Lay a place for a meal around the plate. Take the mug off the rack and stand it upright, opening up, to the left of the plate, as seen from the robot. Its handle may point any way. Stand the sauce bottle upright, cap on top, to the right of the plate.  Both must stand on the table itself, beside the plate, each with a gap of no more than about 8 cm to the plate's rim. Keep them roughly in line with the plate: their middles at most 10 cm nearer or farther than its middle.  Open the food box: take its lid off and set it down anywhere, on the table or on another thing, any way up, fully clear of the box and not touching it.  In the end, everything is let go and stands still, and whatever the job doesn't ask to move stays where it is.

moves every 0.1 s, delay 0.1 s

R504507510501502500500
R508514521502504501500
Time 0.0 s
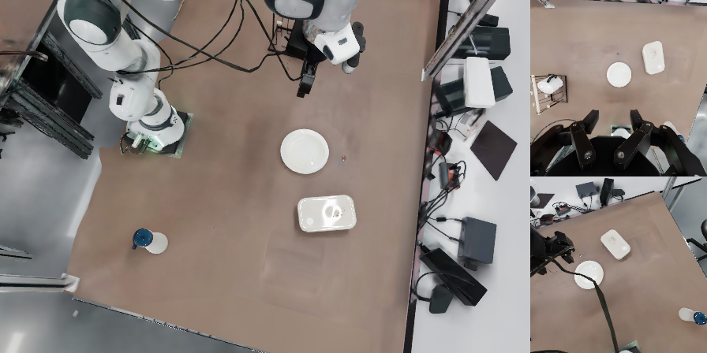C573 R527700375489599500477498403063e419639393

R515529541504508502500
R522541557505511502500
R526550568506514502500
R528554572506515503500
R528554572507516503500
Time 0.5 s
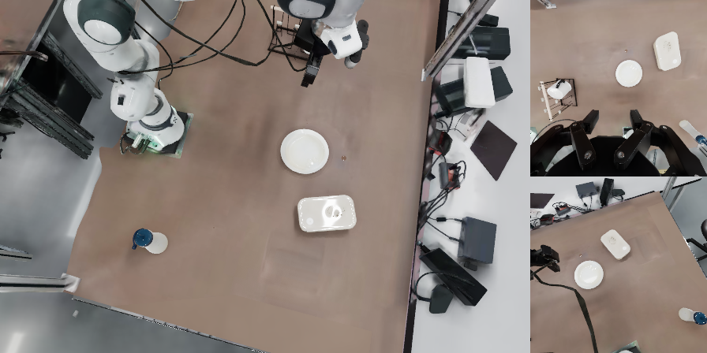C573 R535713395486599507466503406063e425641394

R528553572507517503500
R528551571507517502500
R527551571507517502500
R527550572507517503500
R527550572507517503500
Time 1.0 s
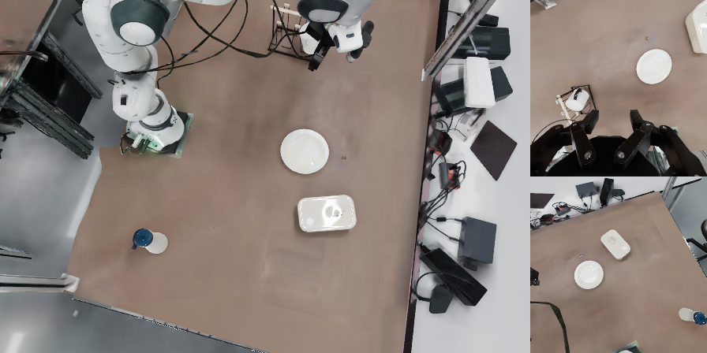C573 R545731419486597517451508413063e436644396

R528550572507517503500
R530550572508517503500
R530546569507516503500
R531543566507515503500
R528536557506513503500
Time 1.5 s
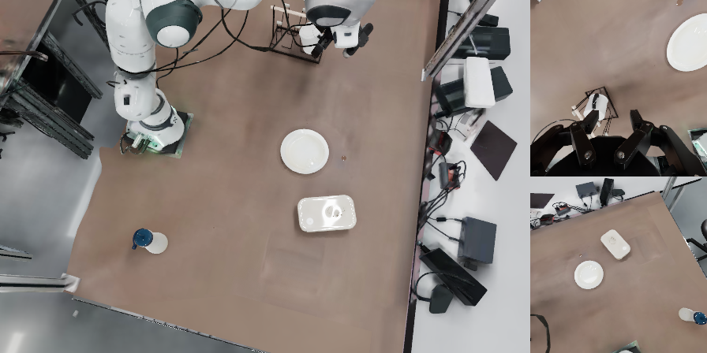C573 R554750446487595528435513425063e449651400

R526530550506512503500
R521521537505510502500
R518513528504508501500
R513505517503506501500
R509500511502504500500
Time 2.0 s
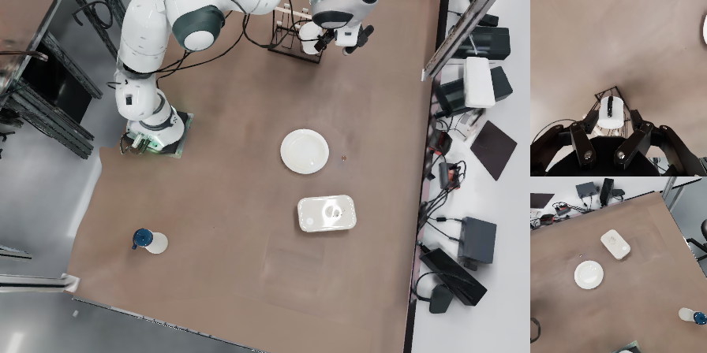C573 R561762461487593534427515433063e459659403

R506497507501503500500
R505497505
R504497505
R503498504
R502499504
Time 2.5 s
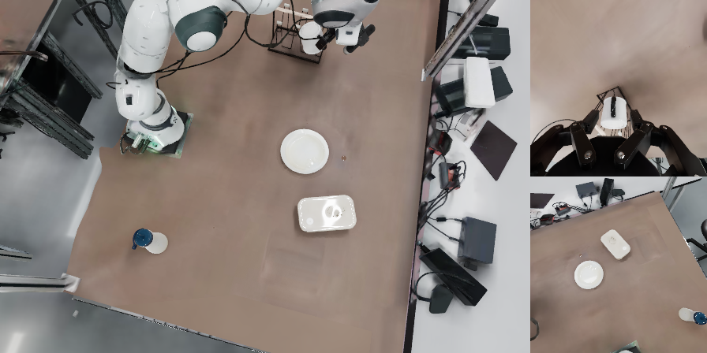C573 R562761462488593535426515434063e460660404

R502500503
R501501502
hold
hold
hold
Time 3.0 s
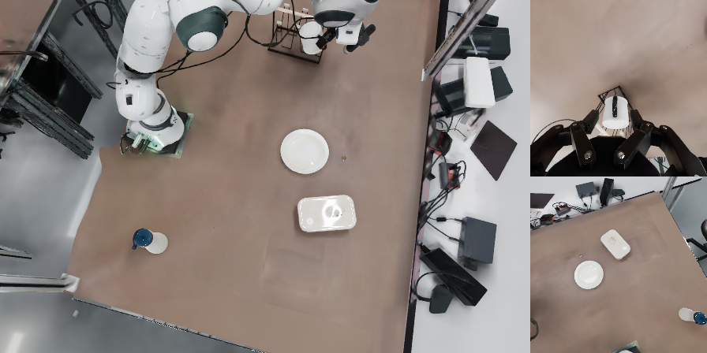C573 R562762463488593535425515435063e460660404

hold
hold
R498507506500500500471
R495515512500501501471
R494523514500501501472
R493530514500500501479
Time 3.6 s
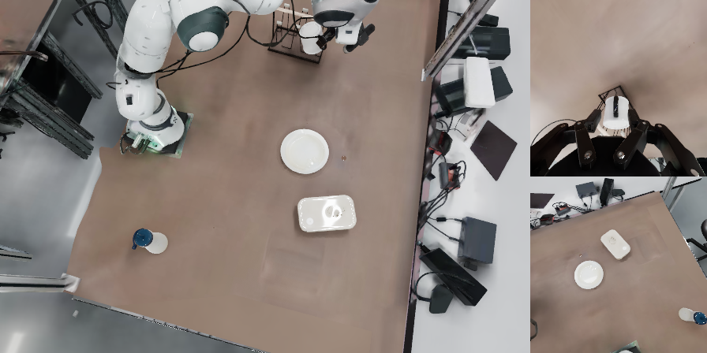C573 R562764465488593536425515436048e461661405

R493533512500500500486
R492533510500500500492
R492528507
R492523505
R494514502
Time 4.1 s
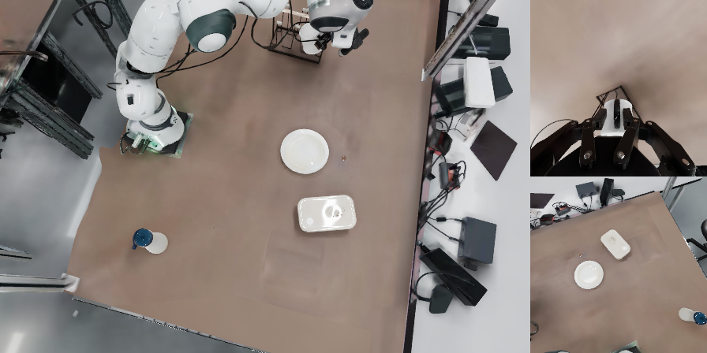C573 R561775470488592536425515436033e464664407

R495507499
R495502498
R495500497
R495500497
R495500497
R495500497
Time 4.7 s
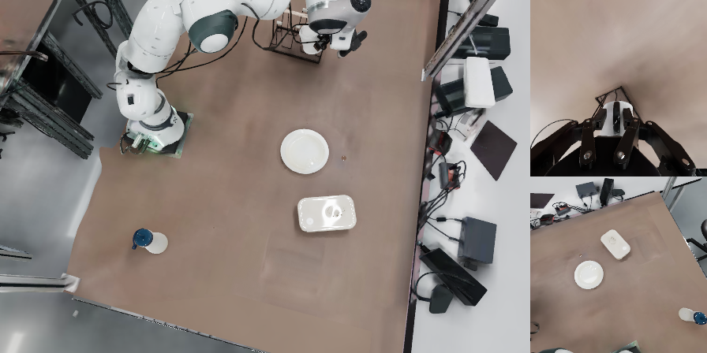C573 R561777471488593536425515436033e465665407

R496499497
R496497498
R497497498
R498497498
R499498498
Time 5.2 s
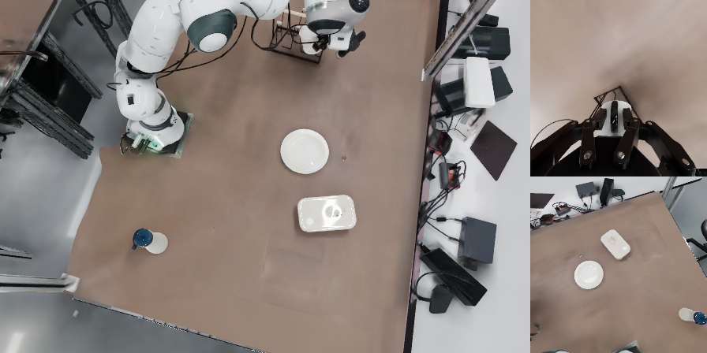C573 R560777470488593536425515436033e464664407

R500500499
hold
R502502499
R502501499
R502501499
hold
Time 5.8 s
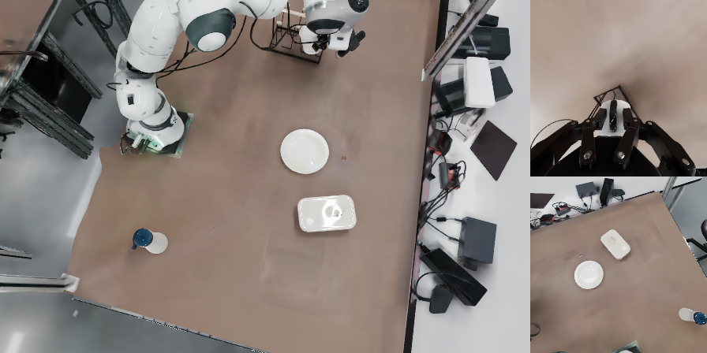C573 R559777470488593536425515436033e463664407

hold
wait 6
R501501501500500500467
R501501501500500500467
R501501500500500500469
R501500500500500500476
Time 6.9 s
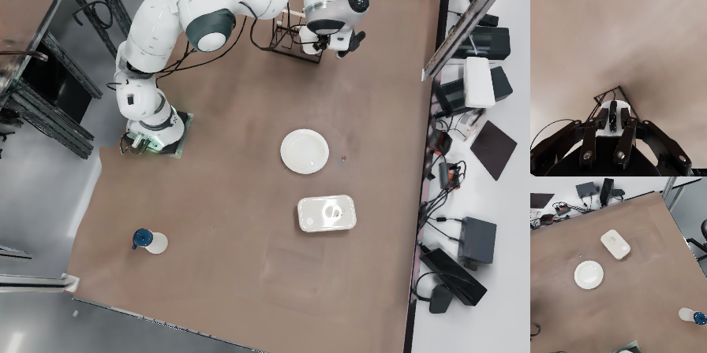C573 R560777470488593536425515436018e463664407

R501500500500500501482
R500500500500500501486
R500498496500500501486
R500496491500500501486
R500490487
R499484484
R497473484
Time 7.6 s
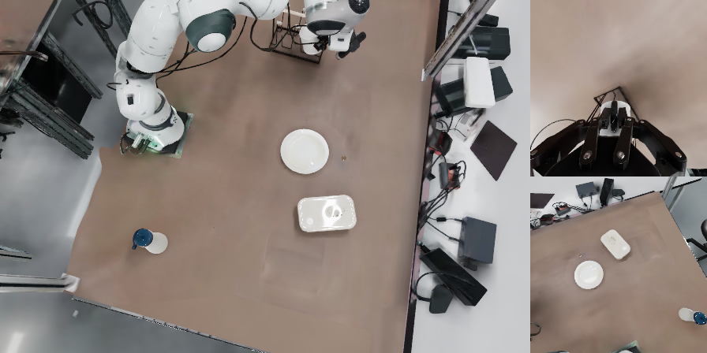C573 R560777468488593536425515436014e463663406

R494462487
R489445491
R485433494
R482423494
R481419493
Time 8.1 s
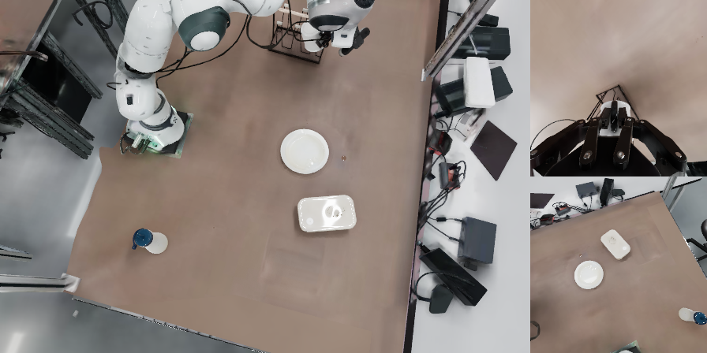C573 R560766466488593536426516435014e460660405

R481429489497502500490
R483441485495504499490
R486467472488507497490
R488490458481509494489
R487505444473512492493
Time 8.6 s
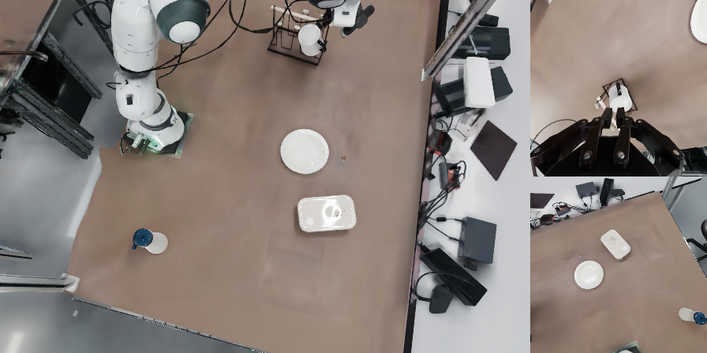C573 R557744462492594532425516436006e450652404

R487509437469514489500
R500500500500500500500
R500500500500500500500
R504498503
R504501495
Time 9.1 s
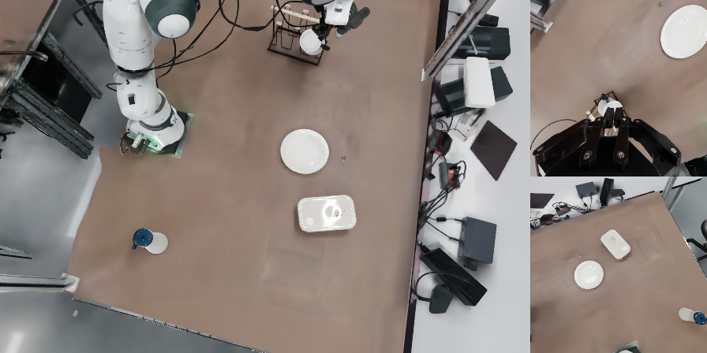C573 R556747453497599517421508439001e446650404

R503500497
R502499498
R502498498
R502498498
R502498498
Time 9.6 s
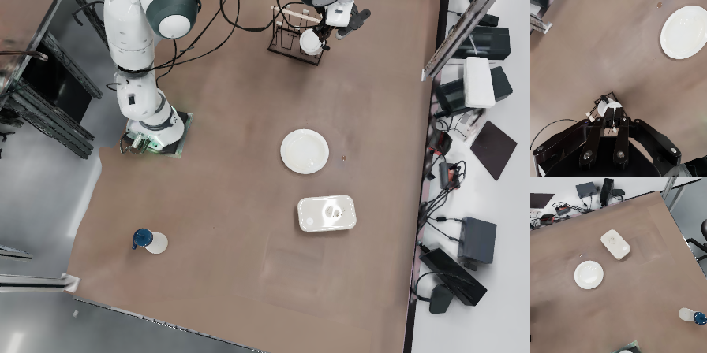C573 R557747453497599517421508439001e446650404

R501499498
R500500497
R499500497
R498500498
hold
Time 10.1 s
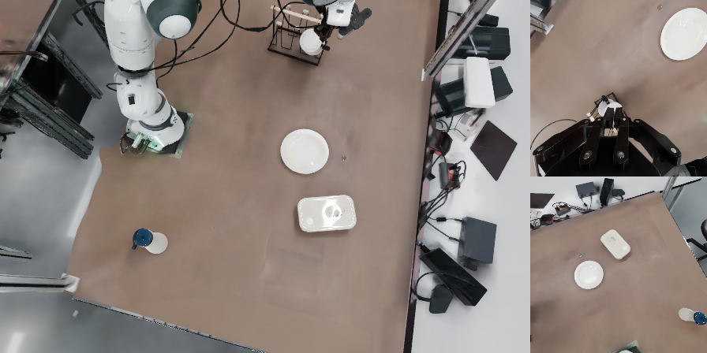C573 R557747452497599516421508439001e446650404

hold
hold
hold
R506504504505496500540
R512508507509493499540
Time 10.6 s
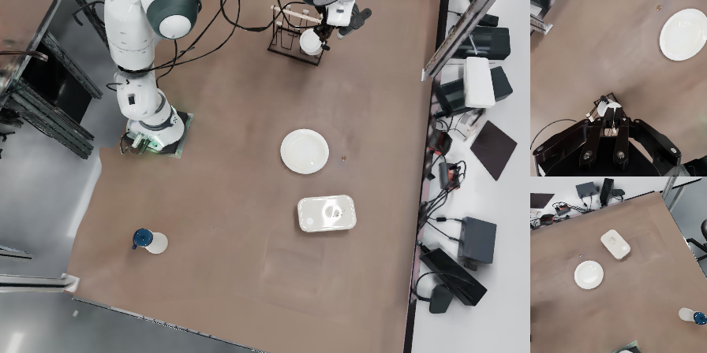C573 R557747452497599516422508438002e447651404

R521509512516488499540
R530509516522485499540
R530517516525483498540
R527526515527482498540
R519535513528481498536
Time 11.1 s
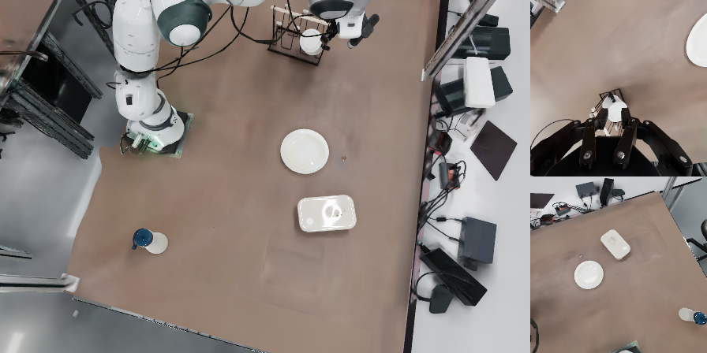C573 R562750455493594533434521428030e453654402

R515540512529480498530
R512538511527482498524
R510533511525483499518
R510525511521487499512
R510518511519489499506
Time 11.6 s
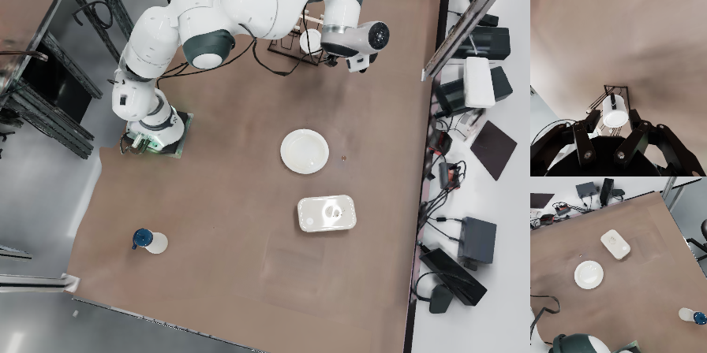C573 R565767456482579559454546424063e467666394

R509510510515492499500
R508505509512495499500
R507500507508498499500
R505496506506500500500
R504494506505501500500
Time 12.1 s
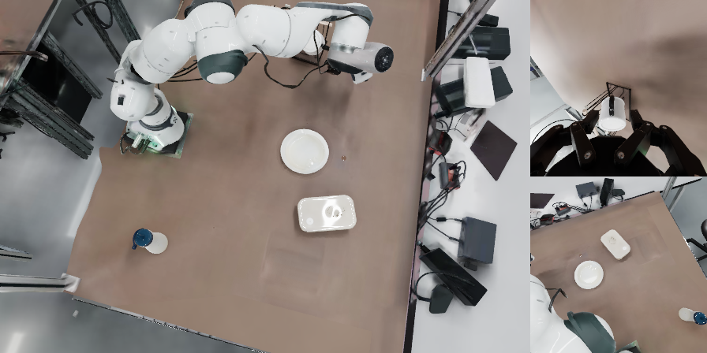C573 R566772457478573565461554426063e473674391

R503493505504501500500
R502494504504501500500
R502495503503501500500
R502497502503501500500
R501499501
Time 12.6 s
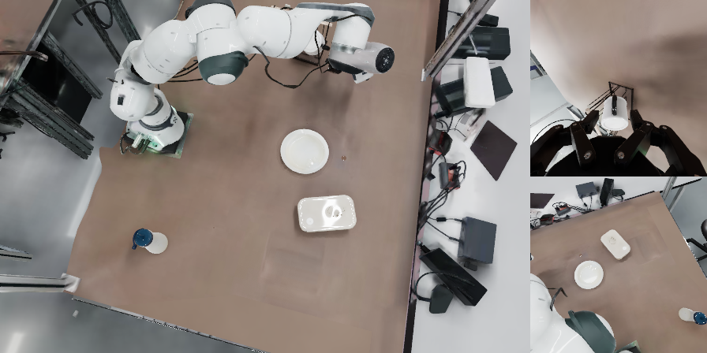C573 R567770458478571567461556427063e473675391

hold
hold
hold
hold
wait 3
R498505505499501500471
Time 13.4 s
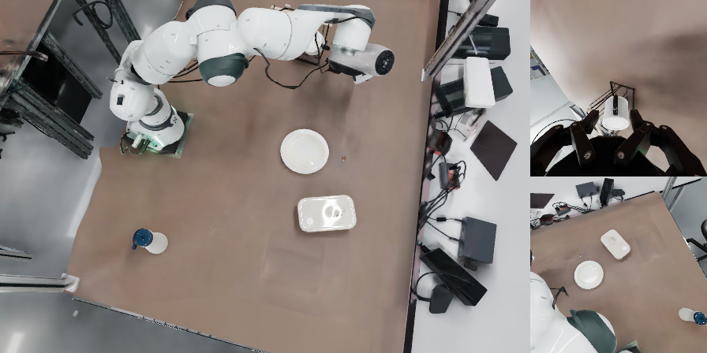C573 R567770459478570568461558428063e473675390

R496510510499501501471
R494515516499501501472
R493520519499501501479
R494523521499501500485
R494524521498502500492
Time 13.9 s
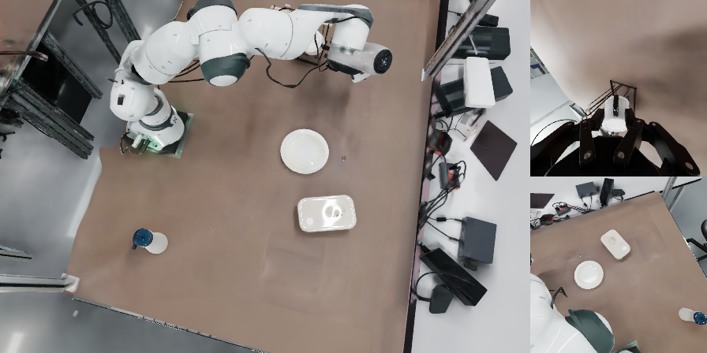C573 R566773463476569568461558428039e474676391

R494524520
R494523519
R494519516
R495516513498502500500
R497511508
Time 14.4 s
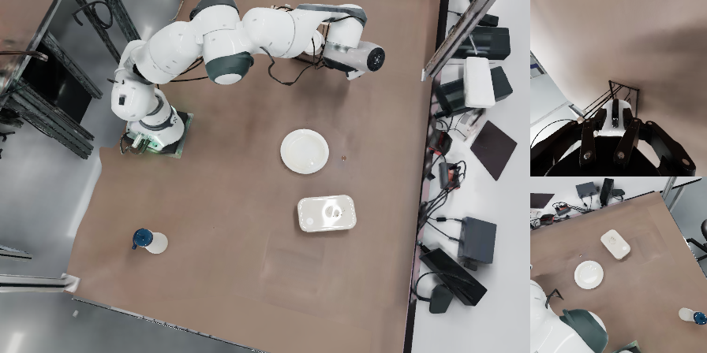C573 R563780470476569568461557428034e476678394

R499508504
R500505501
R501504501
R500503501
R499502501
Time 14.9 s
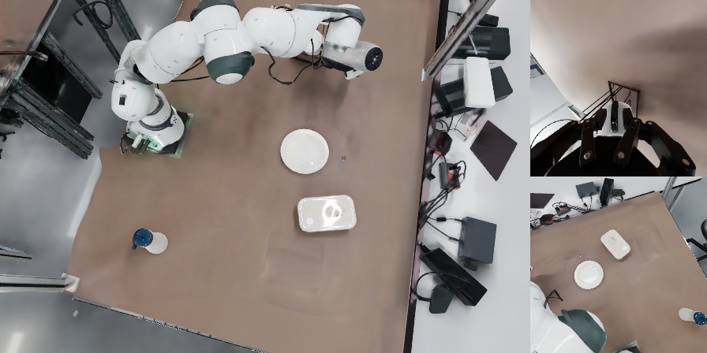C573 R563782471477569568460557428034e476679395

hold
R498499499
R499498498
R499498497
R499498497
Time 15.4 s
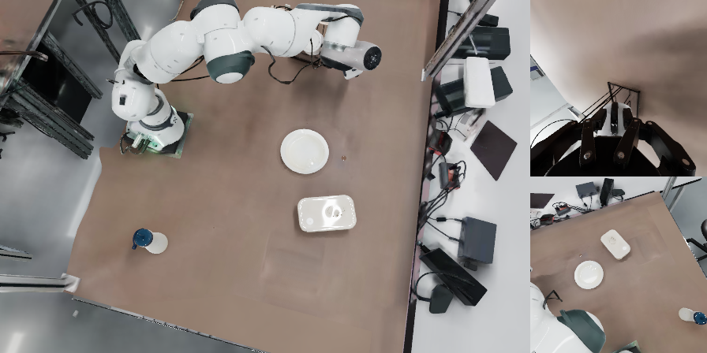C573 R563782472477570568459556428034e476679395

R499498498
R499499498
R499499498
hold
hold
hold
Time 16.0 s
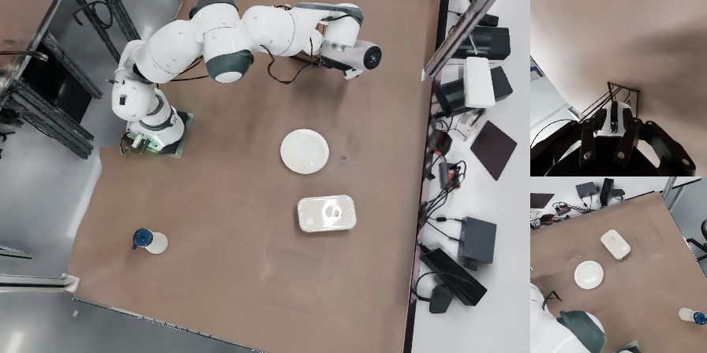C573 R563782471477570568459556428034e475678395

hold
hold
R500500501501499500467
R500500501501499500467
R500499501501499500469
R500499501501499500475
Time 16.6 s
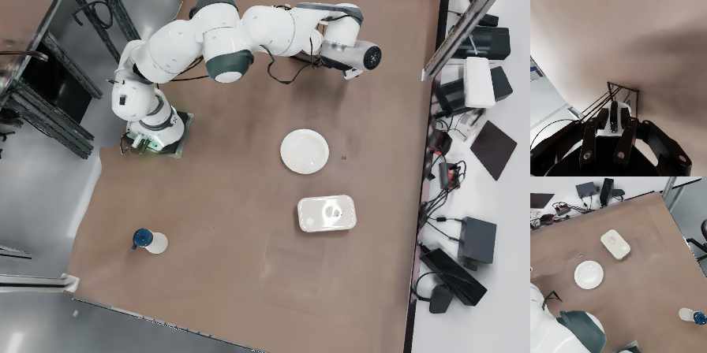C573 R563782471477570568459556428019e475678395

R500499500501499500482
R500499500501499500486
R501493499501499500486
R502487497501499500486
R501478493
R501470489
R497461483
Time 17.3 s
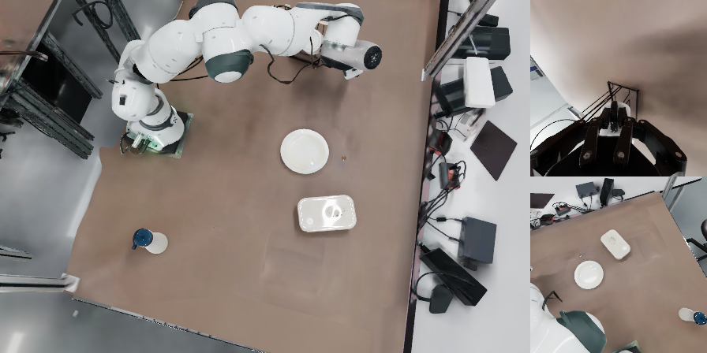C573 R563780470477570568460556428015e474677394

R492455478
R489448476
R486443477
R487437483
R489432490
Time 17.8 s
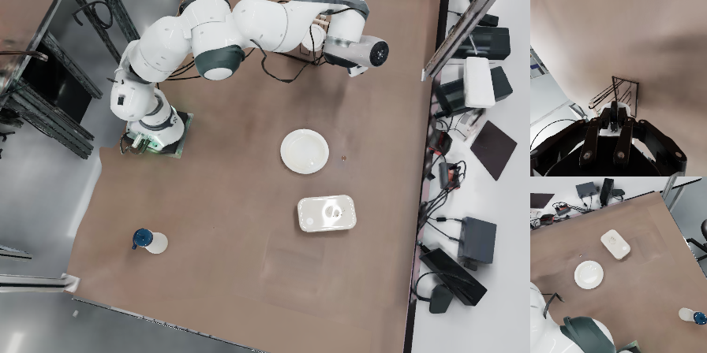C573 R562764463477570568461557428015e469669392

R491438495
R493445498
R494463493502497497490
R495477487505493493490
R495489477510487486490
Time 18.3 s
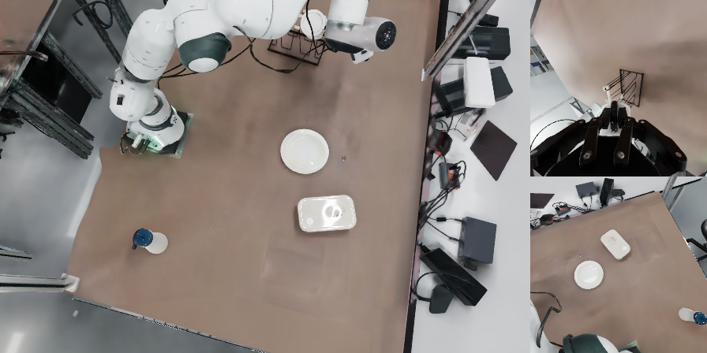C573 R560746461477570567466559427015e463662391

R493495469513482481490
R492496465515479478490
R490494465516477476490
R490492466516476475490
R490490468516476475490
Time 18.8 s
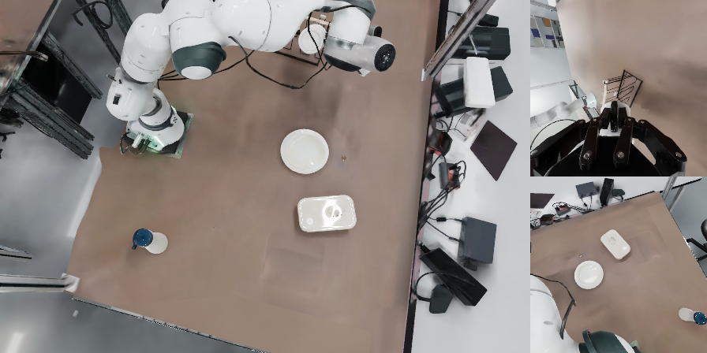C573 R558747449477566571498573432015e462662386

R490490469516476475490
R491490469517476474490
R492491469517476474490
R494493469517476474490
R495498472517476474490
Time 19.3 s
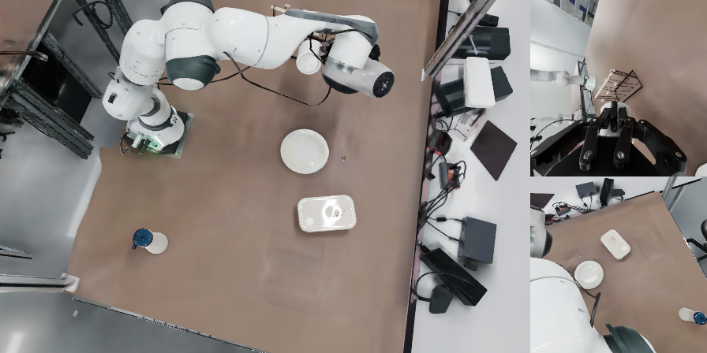C573 R554746436475561576542577452015e460662379

R497503474516475474490
R499511477516475474490
R501516479516475474490
R504522483516474474490
R505525484516474474490
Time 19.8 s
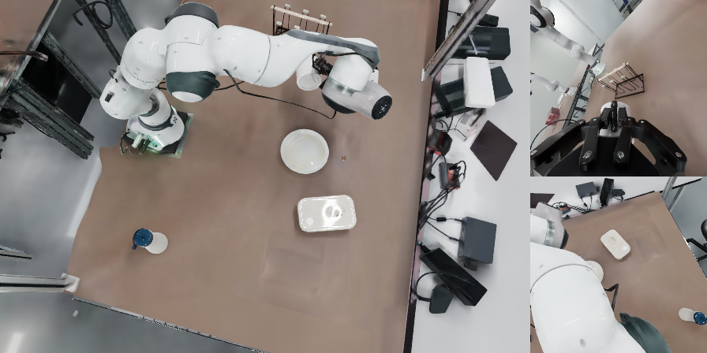C573 R550751426470555578578561487015e462666372

R507527486517474474490
R507528486517475474490
R508528486517475473490
R508528485517475473490
R508526485517476474490
